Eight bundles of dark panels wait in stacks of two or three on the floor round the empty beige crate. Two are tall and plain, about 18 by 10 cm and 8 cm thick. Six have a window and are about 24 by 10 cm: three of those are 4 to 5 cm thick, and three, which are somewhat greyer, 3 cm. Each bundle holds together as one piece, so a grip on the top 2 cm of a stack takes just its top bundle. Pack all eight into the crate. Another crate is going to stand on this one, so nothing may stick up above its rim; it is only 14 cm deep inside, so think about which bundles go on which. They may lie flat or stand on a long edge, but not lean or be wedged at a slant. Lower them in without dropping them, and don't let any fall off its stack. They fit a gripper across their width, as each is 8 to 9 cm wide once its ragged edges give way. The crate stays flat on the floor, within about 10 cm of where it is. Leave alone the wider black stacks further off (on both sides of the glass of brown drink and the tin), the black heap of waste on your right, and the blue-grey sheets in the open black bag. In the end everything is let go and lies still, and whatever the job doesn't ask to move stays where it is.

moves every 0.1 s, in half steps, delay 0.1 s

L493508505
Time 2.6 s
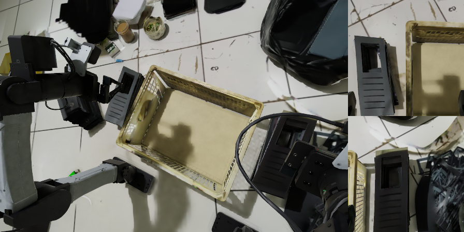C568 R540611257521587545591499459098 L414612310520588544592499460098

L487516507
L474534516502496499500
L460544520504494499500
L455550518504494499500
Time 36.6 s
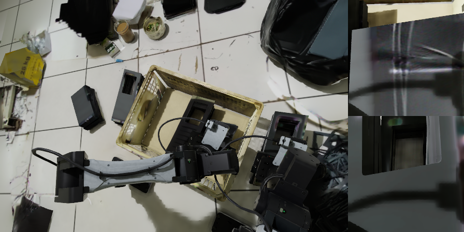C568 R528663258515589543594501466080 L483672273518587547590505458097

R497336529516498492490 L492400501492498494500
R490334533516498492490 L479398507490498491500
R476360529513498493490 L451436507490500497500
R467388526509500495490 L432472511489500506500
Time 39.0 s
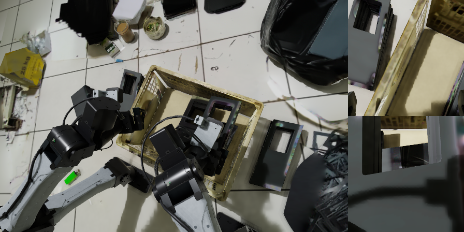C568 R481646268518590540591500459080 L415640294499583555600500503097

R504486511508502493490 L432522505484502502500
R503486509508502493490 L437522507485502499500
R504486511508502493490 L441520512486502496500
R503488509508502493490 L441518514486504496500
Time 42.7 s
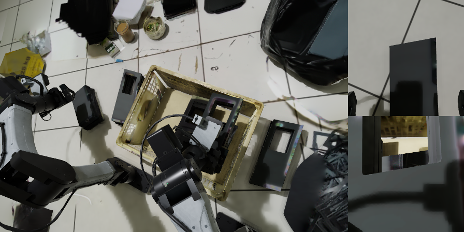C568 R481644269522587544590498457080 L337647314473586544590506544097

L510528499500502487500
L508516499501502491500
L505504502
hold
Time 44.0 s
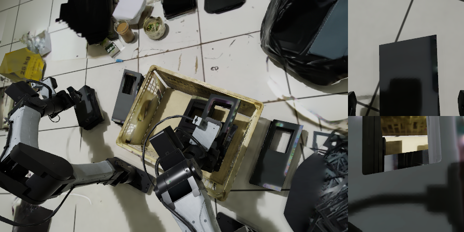C568 R480650270521587545591500458080 L337658316478586546591501542097

R514578478492502494490 L503580497
R514570478492502494490 L505576496
R514554478492502494490 L505564496
R514544478492502494490 L505554496
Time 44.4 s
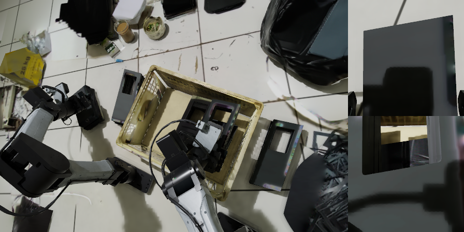C568 R480660269521587545590500457080 L337672316479587545590500543097

R514534480492502494518 L503536497
R512528481492502494518 L503524497
R512520485494502496516 L502512499498498501460
R510514486495502498500 L500506500498498501460
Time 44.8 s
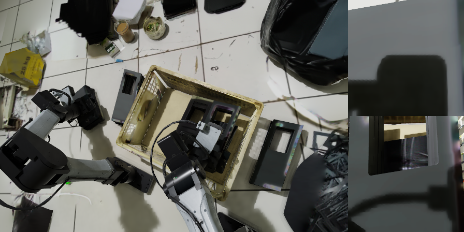C568 R480661270521587545590500457097 L338678316479587545590500543088

R510514486 L503502497498498501460
R510514486 L505502496497498499460
R510496486 L505504496497498499460
R509476488497500499500 L505502496
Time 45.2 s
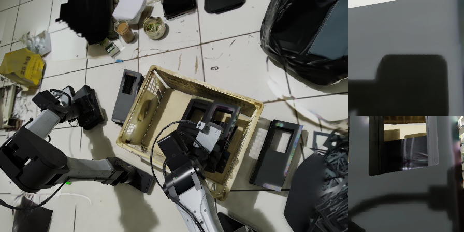C568 R480661269521587544590500457097 L338678316479587545590500543079

R506460492 L496478506501498504490
R504450494 L486454514507498508490
R506450494 L478432523510498511490
R506452494 L469408532514498516490
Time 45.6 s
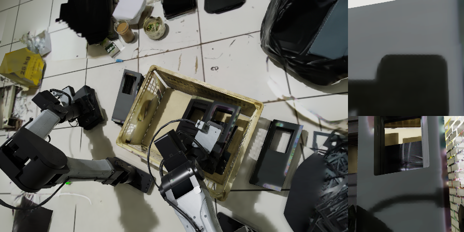C568 R480654269522587544590499457097 L338678315480587544590499543079

R526448489498500501500 L471374531517498517490
R546442486497500503500 L474346528517498517490
R558462479494498502500 L480338522517498517490
R557490476490494501500 L484342521517498517490
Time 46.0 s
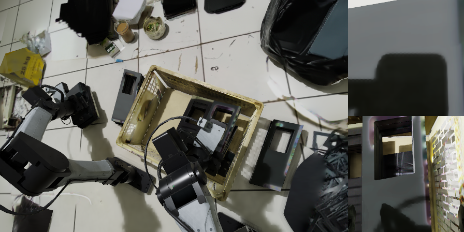C568 R485645268522587545589500455097 L337668316480587544590499543079

R554516468484492497500 L490352514514498514490
R537526468484490497500 L490382514514498514490
R536526470485490499500 L501382515514498514490
R542522475487490500500 L515380507513500512490
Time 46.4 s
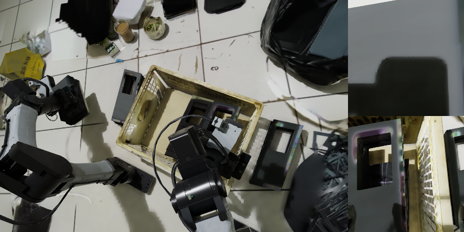C568 R492642267522587545589500455097 L337654317478586546590500543079

R548516479491490499500 L524366507514500514490
R533520480492490501500 L515378514514500516490
R541520479492488501500 L530392506511498513490
R557524476490490501500 L544408493507496508490
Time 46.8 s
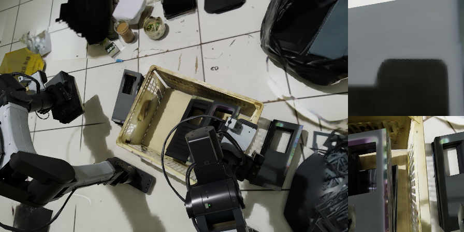C568 R500640267522586546589501455097 L341643316479586546591500542079

R572524475489488500500 L560418485504502505490
R570524475489484500500 L561418487506508506490
R567534474490482501500 L566428488507518508490
R565544473488480502500 L569440486505526507490
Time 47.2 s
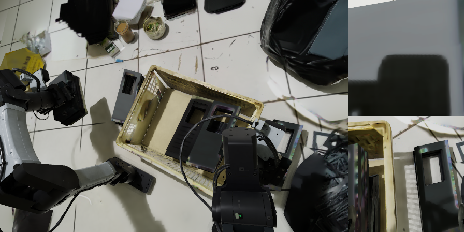C568 R514638265524585547588500453097 L351638312484589542592498539079

R558556473489478504500 L576440488507530508490
R553564475489478506500 L581440490512534509490
R536580477487478507500 L587440493514534510490
R522592477490480508500 L592448489513532508490
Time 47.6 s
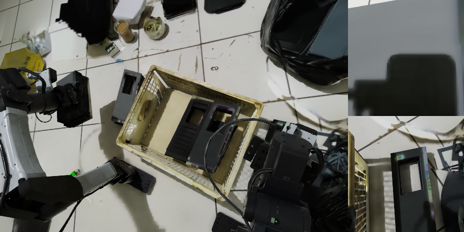C568 R528643263525585546589498454097 L363634309490590543597498526079

R502594480490482508500 L593462486510530505490
R489590481489486510500 L591474483508528504490
R483566483491488510500 L590482479505524502490
R484548484493492509500 L589482477504522501490
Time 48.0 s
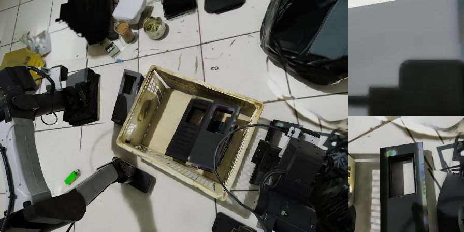C568 R531652263524585546591498458097 L377630308497588547600499508079

R486536484493492509500 L585482476505518502490
R486534484493494509500 L581482476503516503490
R486532484493494509500 L578484475503514503490
R486532484493494509500 L574486474503512503490
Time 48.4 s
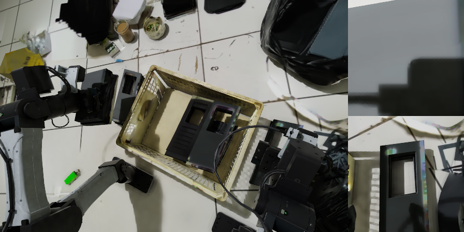C568 R531654262523586546591498460097 L393629306506588547600498492079

R487524488494496508500 L574486474506514504490
R491514493498496505500 L571488473506514504490
R494508496 L570488475506518504490
R497504497 L568490476505520502490
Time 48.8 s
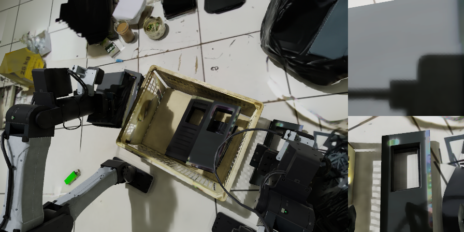C568 R530657261519587545592500462097 L408629302512588546597498477079

L570492475505526502490
L570494477505530502490
L572498481505520502490
L567502487505508502490
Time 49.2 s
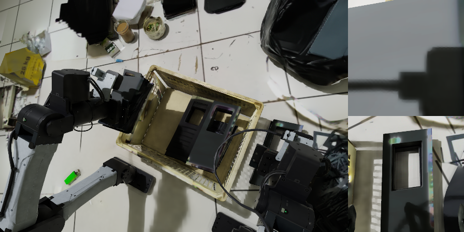C568 R529657261518588545593500462097 L422629298521588542591498460079

L544502493505498502490
L528506496507490502490
L523508498509488501490
L525508498507490502490
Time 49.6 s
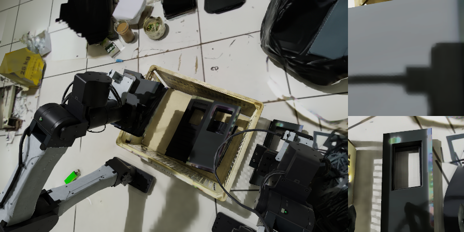C568 R529657261518588545593500462097 L431632296523589541589498455079

L519506500507490502490
L512500504507490502490
L504502505509492501490
L499502504509492501490
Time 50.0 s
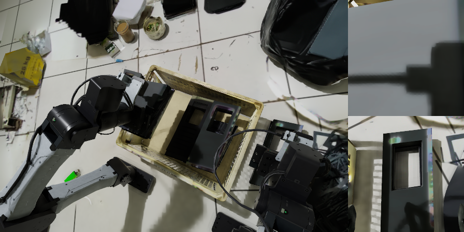C568 R529657261518588545593500462097 L435635295522589541590498456079

L499506503509494501490
L499502503509496501490
L497500503509496501490
L497496503509496501490
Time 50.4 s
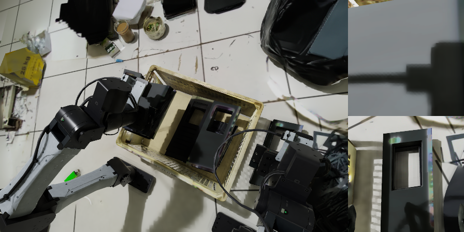C568 R529657261518588545593500462097 L436638295521589540590499457079

L497490503511496500490
L497484503511496500490
L497482503510496499490
L497482503510496499490
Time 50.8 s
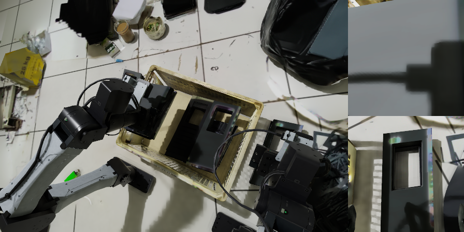C568 R529657261518588545593500462097 L436640295520589540590499457079

L497482503510498499490
L497484503510498499490
L497488503506498500490
L499494503
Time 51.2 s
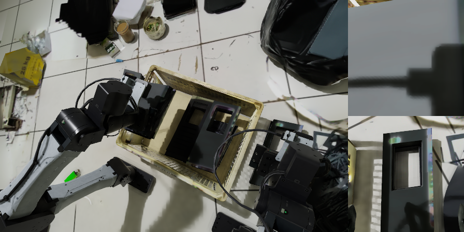C568 R529657261518588545593500462097 L435638295520588543591500458079

hold
hold
hold
L499516498498500501490
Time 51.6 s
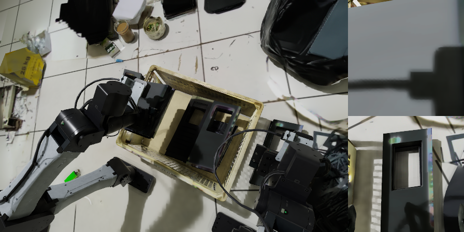C568 R529657261518588545593500462097 L435638295519587544591501459079

L498536494495500504490
L497560492495500504490
L495574493
L495580493
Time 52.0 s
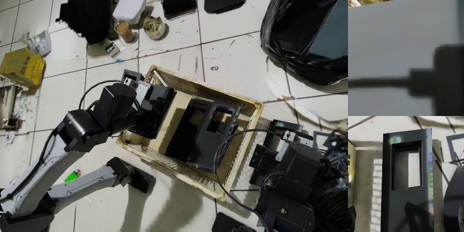C568 R529657261518588545593500462097 L436644295519588544591501459079

L493580492
L493582492
L493582492
L493586492495500504490
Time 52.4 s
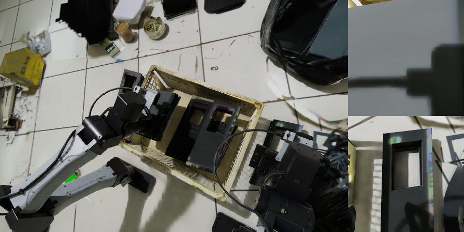C568 R529657261518588545593500462097 L435657295519588544591501459079

L490590491493500505490
L492568490493500505490
L490564489492500507490
L493562492495500504490
